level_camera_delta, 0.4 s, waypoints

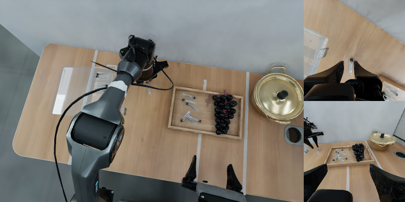R 171 619 -16, 19 39 90, 97 5 -23, 99. L -27 706 282, 1 100 2, 94 -2 35, 25. Camera 750, 0 96 27, 100 0 0

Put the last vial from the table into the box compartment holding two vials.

R500500500 L505499498500504501501
